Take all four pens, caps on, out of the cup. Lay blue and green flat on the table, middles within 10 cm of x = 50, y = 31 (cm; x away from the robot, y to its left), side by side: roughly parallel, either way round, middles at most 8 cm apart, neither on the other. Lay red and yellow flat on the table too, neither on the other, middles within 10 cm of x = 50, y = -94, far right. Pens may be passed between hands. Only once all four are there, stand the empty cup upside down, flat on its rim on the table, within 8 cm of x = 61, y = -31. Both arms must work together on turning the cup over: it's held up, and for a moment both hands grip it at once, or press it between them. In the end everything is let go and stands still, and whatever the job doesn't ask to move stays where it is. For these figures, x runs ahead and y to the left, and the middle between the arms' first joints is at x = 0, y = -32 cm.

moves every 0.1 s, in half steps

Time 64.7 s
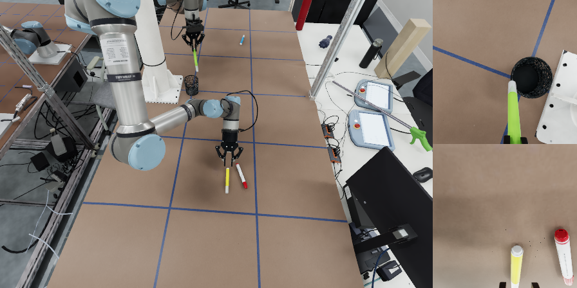C555 R523736384496573432600499493031 L474690554499599490405496470015

L509466509501430508490
L507474507501414510490
L506482503501400510490
L504488502499390510490
L504492500499414508490
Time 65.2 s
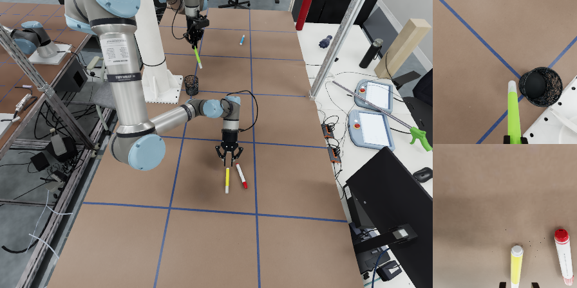C555 R523736384496573432600499493031 L475687555499599490427492432015

L502494500499440506490
L502494500500466502490
L502496500500484502490
L502496500500492500490
L502496500
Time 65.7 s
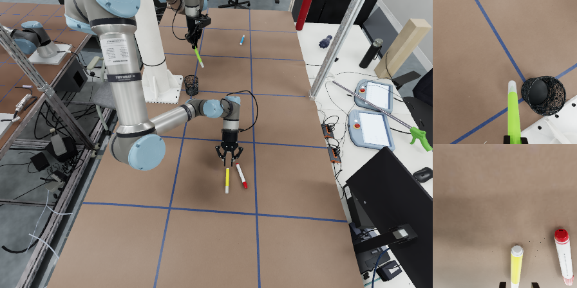C555 R523736384496573432600499493031 L475687555499599490442491419015

L502496500
L502496500
hold
hold
hold
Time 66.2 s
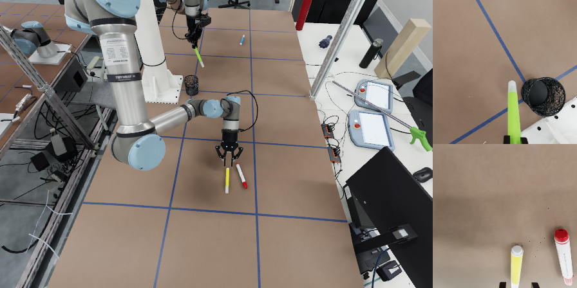C555 R523736384496573432600499493031 L475686555499599490443491419015

hold
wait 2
L502504504500498500490
L513514511504492500490
L529530521510482497490
L549550537515468494490
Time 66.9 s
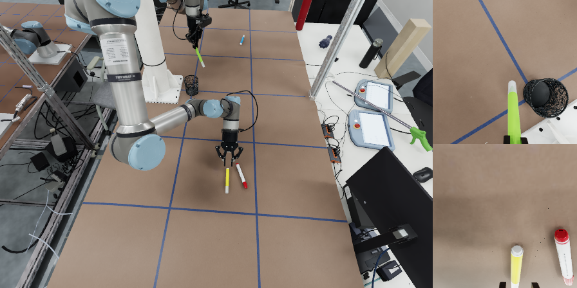C555 R523736384496573432600499493031 L476687555500600490443492418015

L569572555521456490490
L589590576526442485490
L608604598532430480490
L622616619535420476490
L635622642539410471490
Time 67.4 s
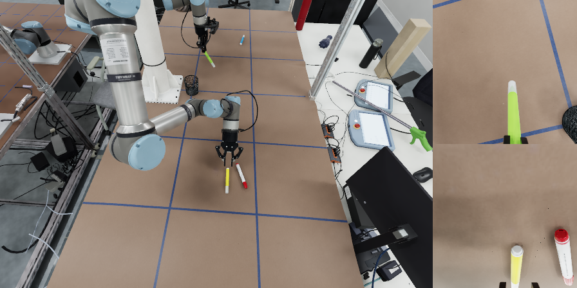C555 R523736384496573432600499493031 L490701567509599506472508404015

L646626664540404465490
L652626688542400459490
L618596652532422466490
L618592670532422462490
L618586686533420456490
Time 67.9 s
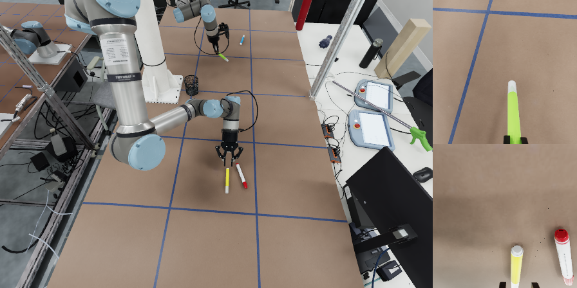C555 R523736384496573432600499493031 L510717591518593531520528406015

L625588715534412450490
L601568676527430459490
L601564692529428452490
L598556706530430448490
L599554728534426442490
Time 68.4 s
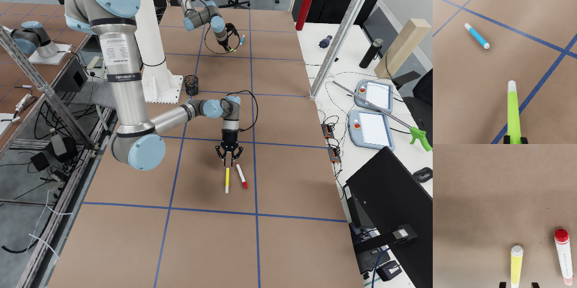C555 R523736384496573432600499493031 L526728620523582553561531427015

L576540685527442453490
L572534693527442451490
L565526696526446449490
L562522704528446446490
L558516707528448446490
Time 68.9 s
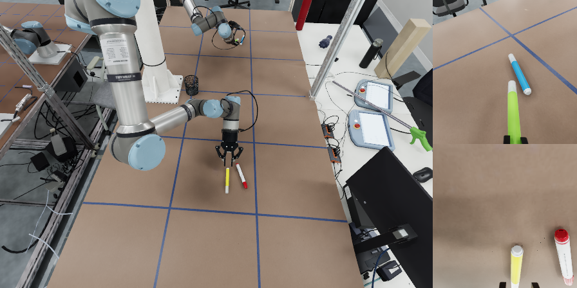C555 R523736384496573432600499493031 L538733650523566571587519454015

L548512694526452449490
L540506673523460455490
L528504642518468464490
L520502604513478472490
L512500567508486483490
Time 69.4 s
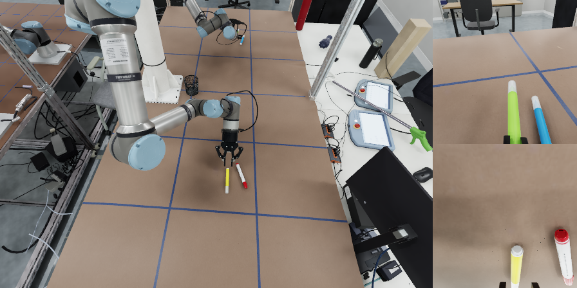C555 R523736384496573432600499493031 L544734673521553582596503473015

L507500540505492489490
L503500522503496494490
L501502512
L499502508
L499502506
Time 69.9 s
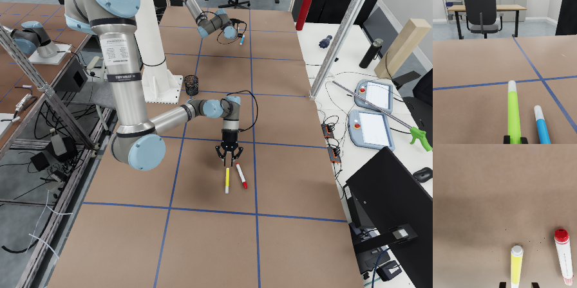C555 R523736384496573432600499493031 L544734677521551584597500476015

L498502504
hold
hold
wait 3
L500512498
L500524498
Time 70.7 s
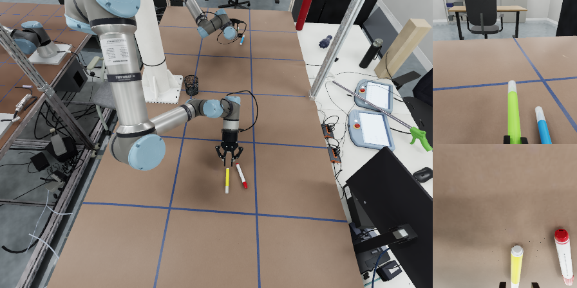C555 R523736384496573432600499493031 L544735677521550584597500476015

L500534498
L502542498
L500546498
L500548498
L500548498
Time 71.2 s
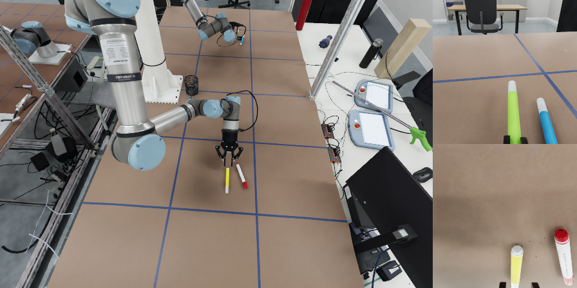C555 R523736384496573432600499493031 L544741677521550584597500476015

L500542498
L502536498
L502528498
L502522498
L500514498500500500515
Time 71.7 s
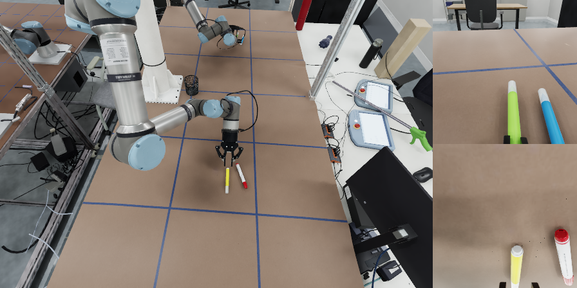C555 R523736384496573432600499493031 L544746677521550584597500476015

L500510500500500500515
L500506500500500500515
L500502500500500500515
L502500498500500500508
hold
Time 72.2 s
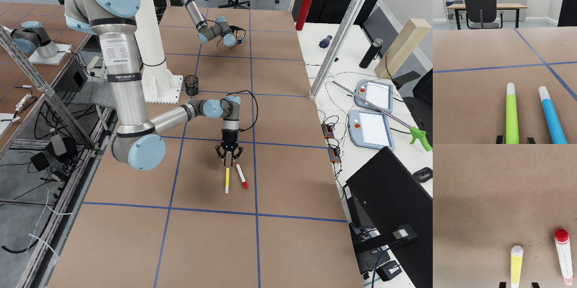C555 R523736384496573432600499493031 L544747677521550584597500476030

hold
hold
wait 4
L500488502
L500476502
L500464502
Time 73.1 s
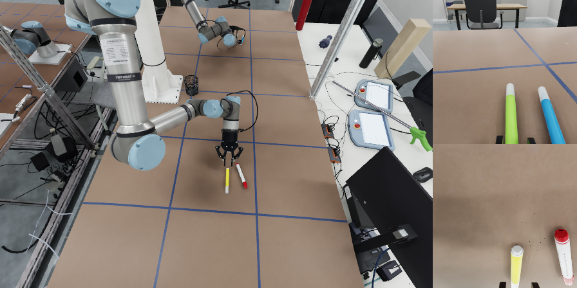C555 R523736384496573432600499493031 L544746677521550584597500476031

L500456502
L500458502
L500456500
L500454500
L500452500
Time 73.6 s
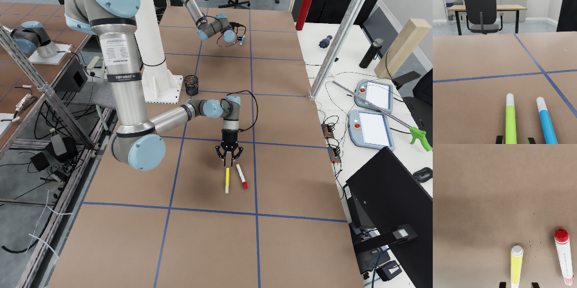C555 R523736384496573432600499493031 L544740677521550584597500476031

L500450500
L500454500
L500466502
L502478502
L502486502
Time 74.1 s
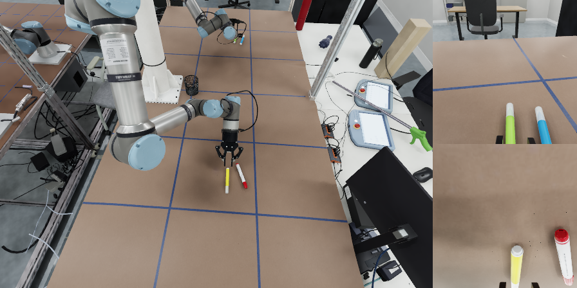C555 R523736384496573432600499493031 L544734677521550584597500476031

L502492500
L500496500
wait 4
L498502486496502502500
L490510447491508511500
L477518386484520522500
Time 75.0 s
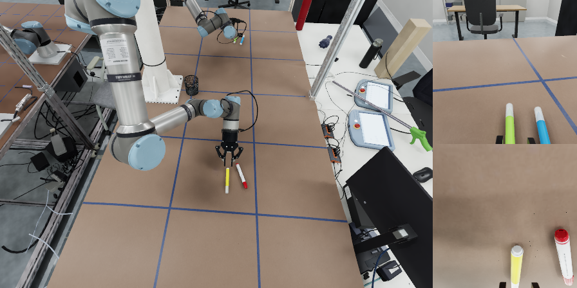C555 R523736384496573432600499493031 L544733675521552583597501475031

L456528310474534537500
L429532234464550550500
L436526274469544542500
L408522229464554550500
L426514297472542537500
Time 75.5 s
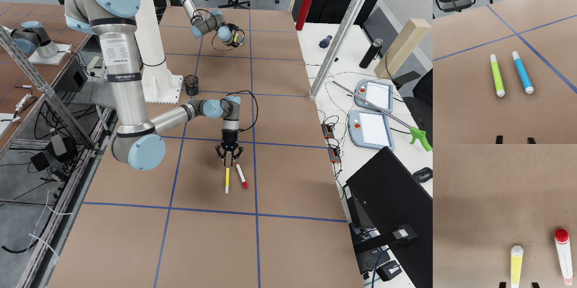C555 R523736384496573432600499493031 L536737643524568569587515454031

L394506244465556548500
L415502302472544537500
L376488244463560549500
L399488302472546537500
L359470251463564547500
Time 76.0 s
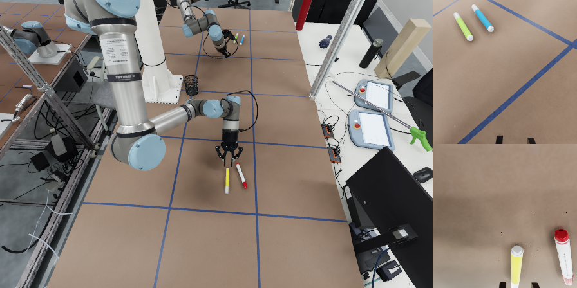C555 R523736384496573432600499493031 L521737610523583550568523430031

L385472308470550536500
L346452264461566543500
L379460319469550532500
L342438283462564539500
L376448335471550529500
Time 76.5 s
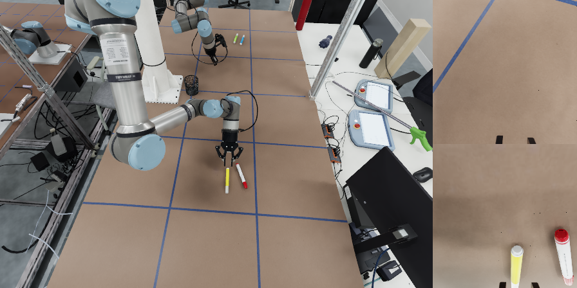C555 R523736384496573432600499493031 L502731579517594528540520410031

L345426310464562534500
L327410305460568535500
L357424343467554528500
L354416348465556528500
L368420370469550524500
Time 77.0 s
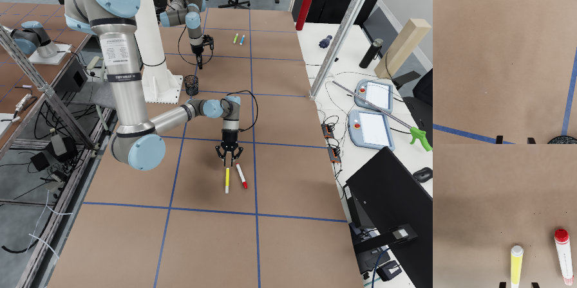C555 R523736384496573432600499493031 L480719553507599507509507401031

L389430396474542519500
L421450427482530514500
L449468456489518509500
L471482475494510505500
L484492486496504502500
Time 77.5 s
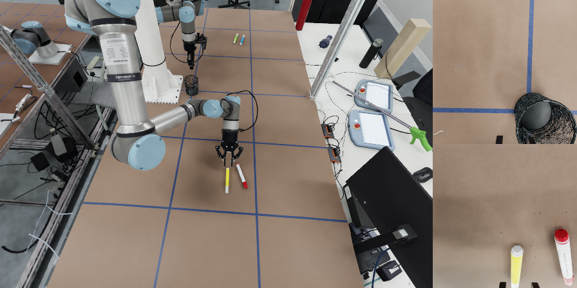C555 R523736384496573432600499493031 L470712543501600498494498400031

L491496491
L493498495
L493498495
L496500496
hold
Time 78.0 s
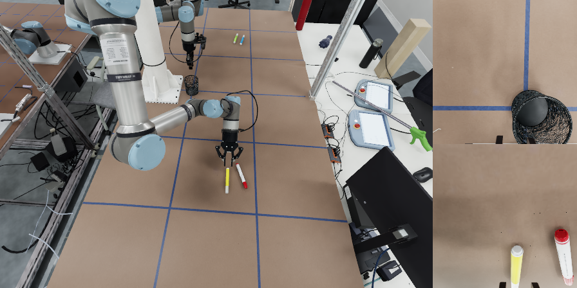C555 R523736384496573432600499493031 L468712542500600497493497400031

hold
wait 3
L502512502
L502524502
L502536502
L502544502
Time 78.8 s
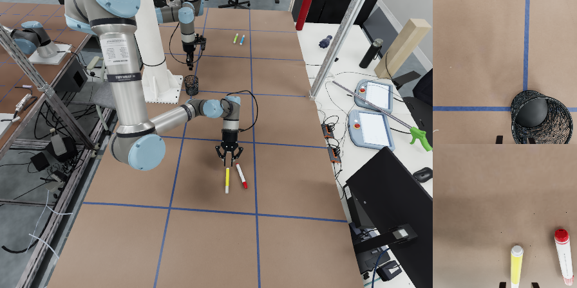C555 R523736384496573432600499493031 L468714542500600497494497400031

L500550502
L500544500
L500546500
L500546500
L500548500
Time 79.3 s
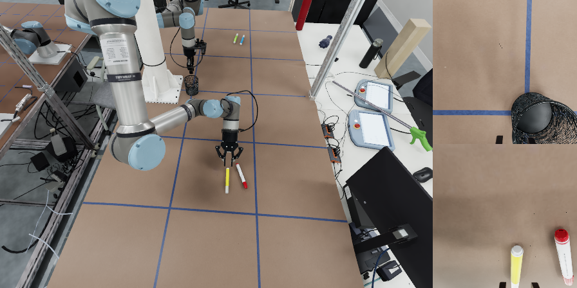C555 R523736384496573432600499493031 L468720542500600497494497400031

L500550502
L500552502
L500546502
L500540502
L498534502
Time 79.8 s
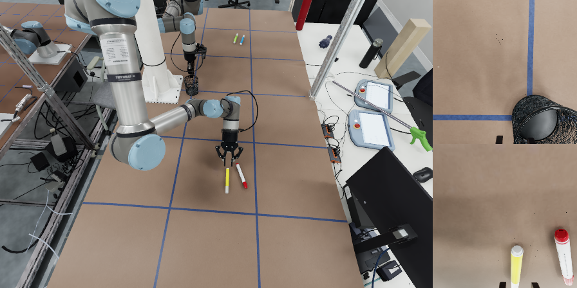C555 R523736384496573432600499493031 L468727542500600497494497400031

L498528502
L498522502
L500516502500500500470
L500510502500500500470
L500506502500500500470
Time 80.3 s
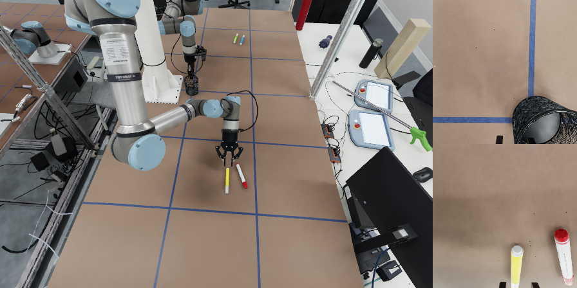C555 R523736384496573432600499493031 L468730542500600496494496400023

L500504502
L500504502502500500484
L500504502502500500494
L500502502502500500494
L500502502502500500494
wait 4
R500488500500500500540 L500490502
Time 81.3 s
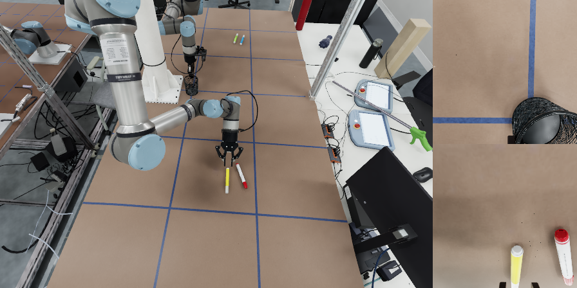C555 R523736384496573432600499493031 L468730541500600497494497400007

R500476500500500500540 L500478502
R500476500500500500540 L500478502
R500468498500500500540 L500468500482500502494
R500464498500500500540 L499460494466500502494
R497462506500484500527 L499454494450500504494
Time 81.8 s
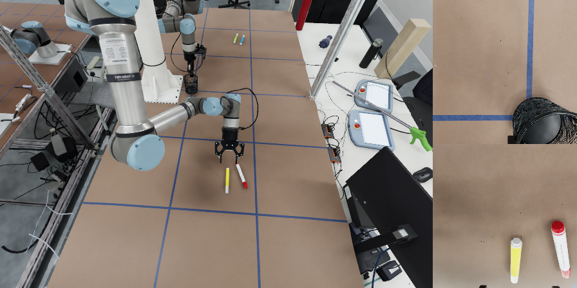C555 R523733384496573432600499493071 L468727542500600492494492401007

R494464515500468498517 L501450494440500503494
R493464523500452498517 L501446494436500503494
R489468529500440498505 L501444494432500504494
R488468534498436498500 L504442496432500504494
R488468536498432498500 L504440496432500504494
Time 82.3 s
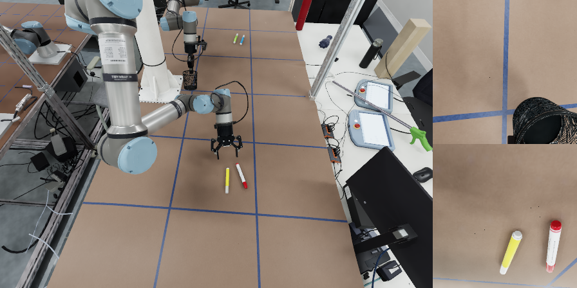C555 R522727387513573432599499517088 L468721541498592460494460408007

R488468538498432496500 L504440496432500504494
R488468538500432496500 L502440498432500504494
R488468538500432496500 L502442498432500504494
R486468538500432498500 L502442498432500504494
R486466538500432498500 L502442500432500504494
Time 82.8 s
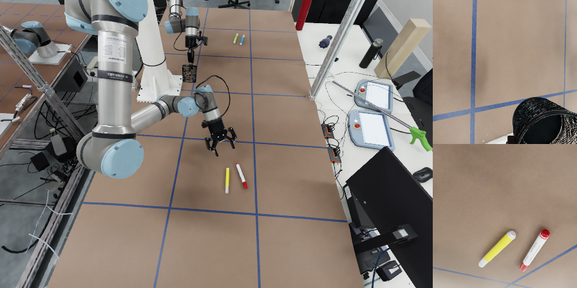C555 R520723392537572441586497550088 L468712540496572431495431428007

R486466538500432498500 L502442500432502504494
R486466538500432496500 L502442500430502504494
R486466538500432496500 L502442500430502504494
R486466538500432496500 L502442502430500504494
R484466540500432496500 L502442502432500506494
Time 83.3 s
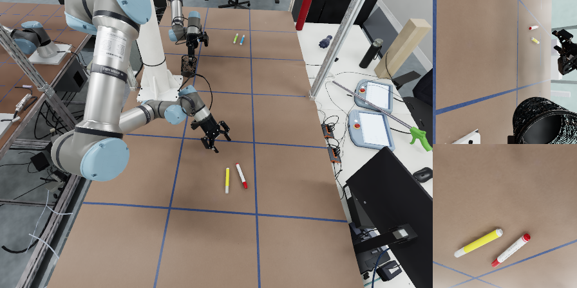C555 R518718398556571458563496577088 L468704539494543410497410457006

R484466540500432496500 L504440502432500506494
R484466538500432496500 L502442502432500506494
R484468538500432498500 L502442500432500504494
R484468538498432498500 L500442500432500504494
R487476528498448498500 L498456500448500504494
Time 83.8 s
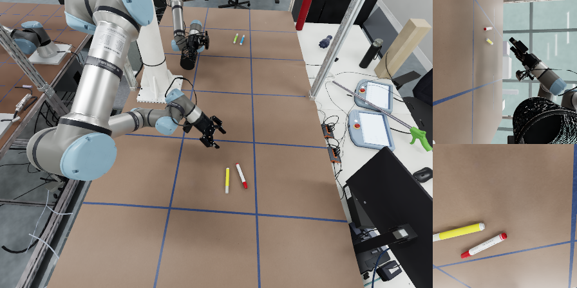C555 R516714404567570478536495593088 L468697539494513401499401487006

R492484517498464498500 L498468502464500502494
R495490509498480498500 L500480502478500503494
R496496502500490498500 L500488500488500501494
L500494498
L500496498
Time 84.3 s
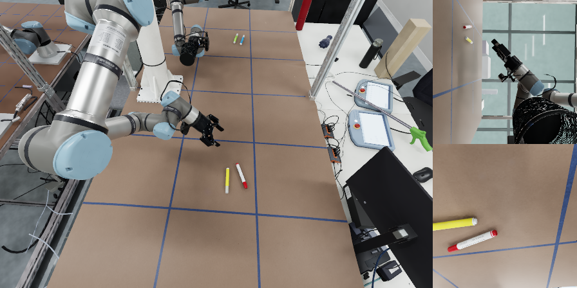C555 R515712406571570488521495598088 L468693539494497400500400503007

hold
hold
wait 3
R501500506500498502500
R497502525498494504500
R492504555499484510500
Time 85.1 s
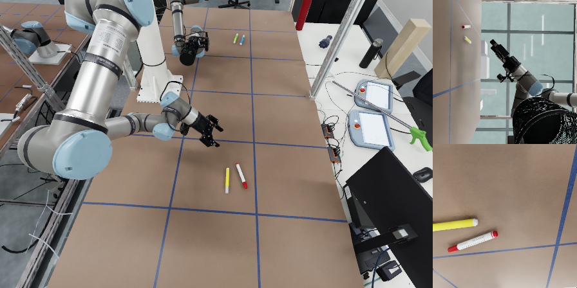C555 R515712406571570489520496598088 L468693539494496400500400504007

R489506594498472514500
R481506635498460518500
R471504670497446523500
R461496704497434525500
R448486731499424524500
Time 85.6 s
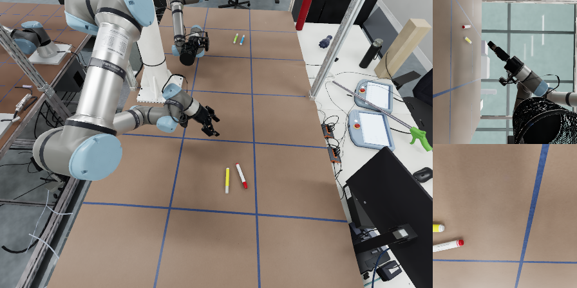C555 R512713423565576500502499600088 L468693539494497400500400503007

R436472753499412522500
R446474699500430516500
R437460709502424514500
R426446716505416511500
R410428736507404507500
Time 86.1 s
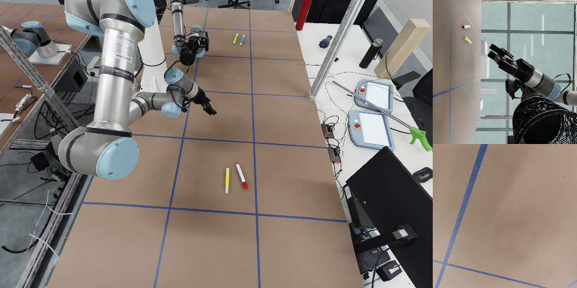C555 R503709459551582525459497591088 L468693539494496400500400504007

R425436690507422505500
R416422695510416501500
R408408694512414497500
R394392701515406492500
R384376701519402488500
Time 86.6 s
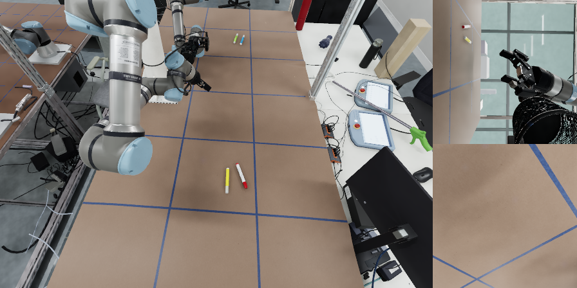C555 R489697489533581549423493564088 L468693539494496400500400504007

R381368687522402483500
R384368666524408481500
R392374643524416479500
R405386618522428481500
R422404592518442484500
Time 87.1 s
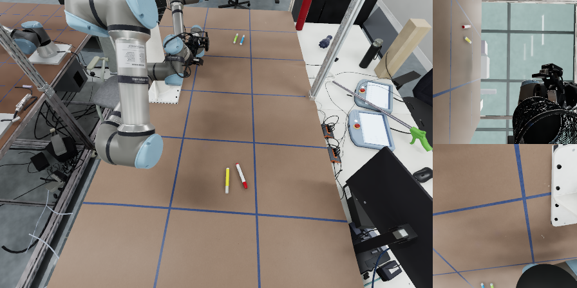C555 R473680512513572568403496522088 L468693539494496400500400503007

R443428563515458486500
R462452541511474491500
R478470523507484495500
R487482514504492498500
R493488509
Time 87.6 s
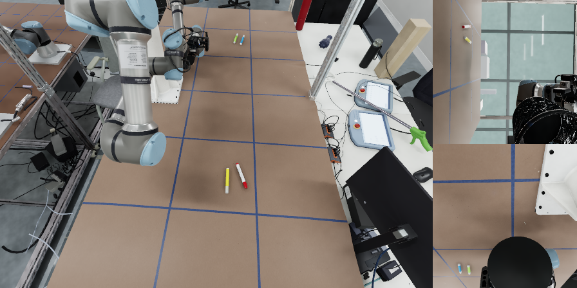C555 R467673518506569572400500508088 L468693539494496400500400503007

R496490504
R498494504
R498494502
R500496502
hold
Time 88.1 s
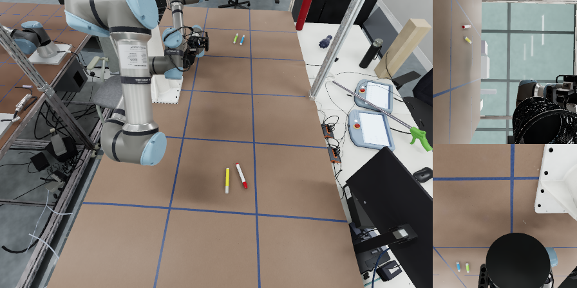C555 R467672519505568573400500507088 L468693539494497400500400503007

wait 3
R501510506
R501518512
R500524518
R501528522
R499528522
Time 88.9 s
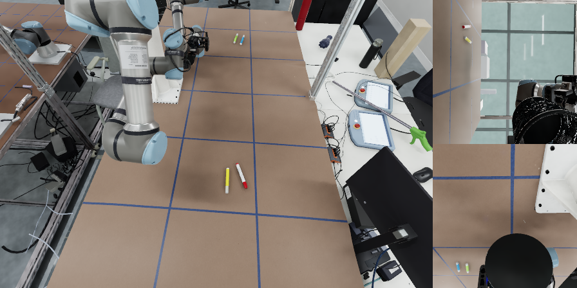C555 R467674521506568573400500507088 L468693539494497400500400503007

R499526522
R498522518
R500520514
R499520512
R499520510
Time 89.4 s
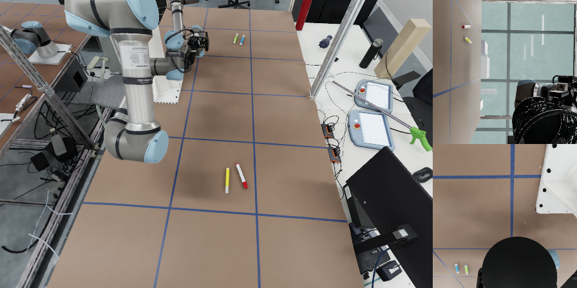C555 R467677523506568573400500507088 L468693539494497400500400503007

R499520510
R499518510
R499518508
R501516508
R501514506
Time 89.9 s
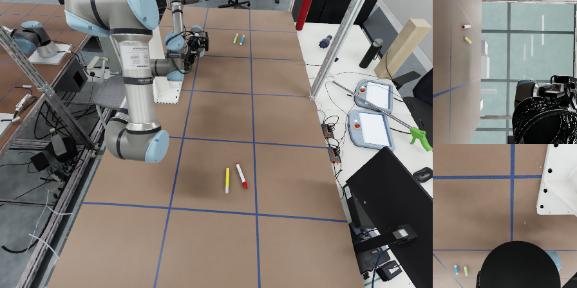C555 R467679525506568573400500507088 L468693539494497400500400503007

R501512506
R499512506
R499512506
R499512506
R498510504
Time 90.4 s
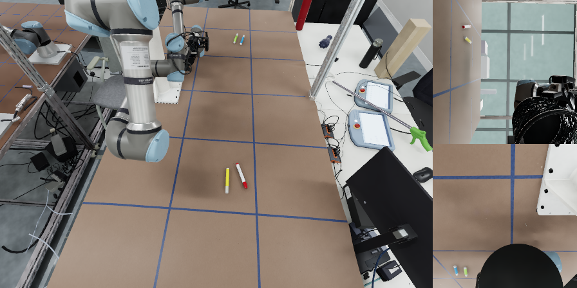C555 R467681525506568573400500507088 L468693539494497400500400503007

R498510504
R498510504
R498510504
R500508504
R500508504
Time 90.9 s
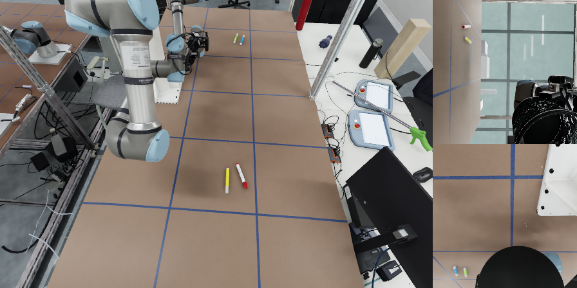C555 R467682526506568573400500507088 L468693539494497400500400503007

R500508504
R498510504
R498508504
R498508504
R498506502
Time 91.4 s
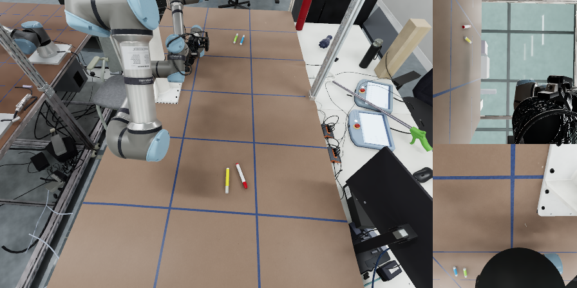C555 R467683526506568573400500507088 L468693539494497400500400503007

R498506502
R500504502
R500504500498502500460
R500504500498502500460
R500502500498502500460
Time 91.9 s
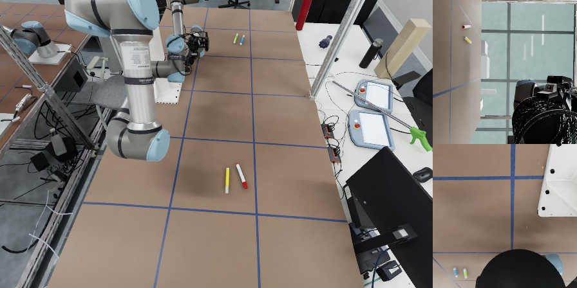C555 R467683527506569573400500508086 L468693539494497400500400503007

hold
R500500500500500500460
R500500500500500500460
R500500500500500500460
hold
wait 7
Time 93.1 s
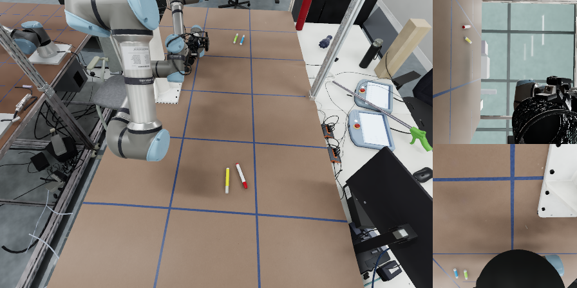C555 R467683527506569572400500508084 L468693539494497400500400503007

L500498500500500500526
L500498500500500500526
L500498500500500500526
L500498500500500500526
L500502500500500500514
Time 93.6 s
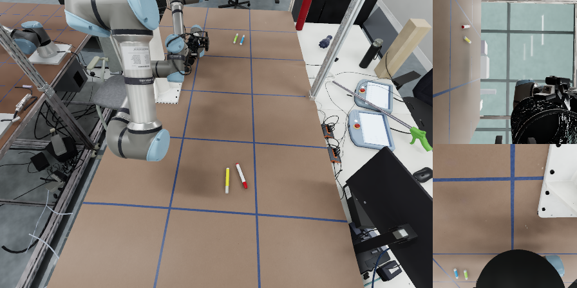C555 R467683527506569572400500508084 L468693539494496400500400504032

hold
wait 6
R499492490 L501492510
R498486480 L502486518
R497478470 L501478528
R498474464 L502474534
